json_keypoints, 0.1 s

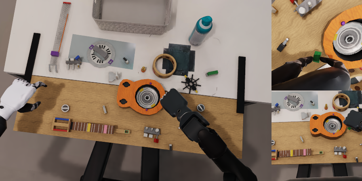R 450 -150 78, 2 -6 -100, 60 80 -4, 14, tips -16 97 166, -15 138 176, -33 104 137, -39 104 115, -53 104 115. L 406 333 175, 5 -52 -85, 91 -33 26, 60, tips 41 96 150, 42 176 145, 50 116 106, 63 116 91, 86 113 82. Camera 297 -33 1038, 20 3 -98, 14 -99 0
{"right": {"points": [448.1, -142.7, 197.6, 439.7, -163.9, 78.6, 460.1, -136.8, 77.2], "thumb": [-16.3, 97.1, 166.5], "index": [-15.3, 138.1, 176.1], "middle": [-33.4, 104.2, 136.6], "ring": [-38.9, 104.4, 115.3], "little": [-53.4, 104.1, 114.8]}, "left": {"points": [399.8, 395.9, 277.2, 442.5, 320.1, 185.3, 369.8, 346.3, 164.7], "thumb": [41.3, 96.2, 150.5], "index": [42.2, 176.2, 145.2], "middle": [50.0, 116.5, 106.4], "ring": [62.6, 115.8, 91.1], "little": [85.5, 113.3, 82.0]}}

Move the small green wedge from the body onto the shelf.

{"right": {"points": [439.6, -149.7, 192.6, 447.5, -182.7, 77.1, 458.5, -166.1, 74.8], "thumb": [-16.3, 97.0, 166.5], "index": [-15.3, 138.2, 176.1]}, "left": {"points": [399.7, 396.1, 277.3, 442.5, 320.4, 185.5, 369.8, 346.5, 164.9]}}
